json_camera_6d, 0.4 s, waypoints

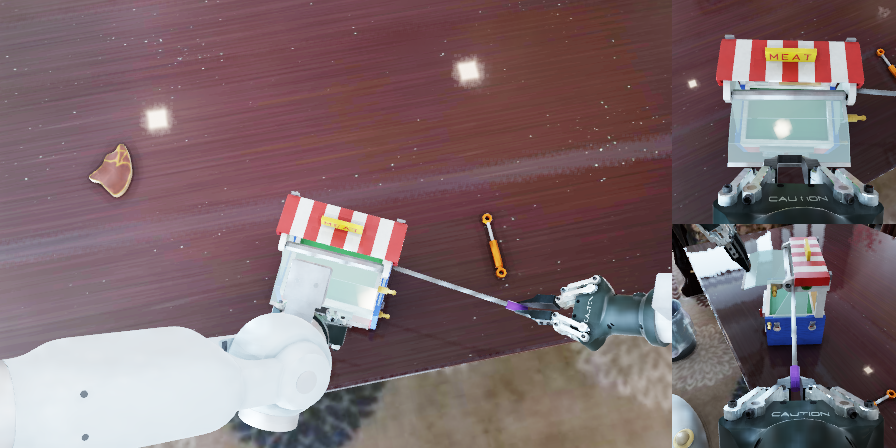R 252 114 1023, -72 2 70, 31 -89 34, 11. L -23 116 1013, 11 -6 99, 97 24 -9, 26. Camera 1148, 0 -36 -93
{"right": {"position": [0.252, 0.114, 1.023], "rotation": [-0.626, -0.457, -0.631, 0.306, -0.889, 0.340], "gripper": 0.011}, "left": {"position": [-0.023, 0.116, 1.013], "rotation": [0.228, -0.970, -0.080, 0.968, 0.235, -0.089], "gripper": 0.026}}

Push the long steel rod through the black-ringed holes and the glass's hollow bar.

{"right": {"position": [0.252, 0.116, 1.016], "rotation": [-0.668, -0.424, -0.611, 0.282, -0.905, 0.320], "gripper": 0.000}, "left": {"position": [-0.024, 0.116, 1.013], "rotation": [0.226, -0.971, -0.080, 0.969, 0.233, -0.087], "gripper": 0.000}}
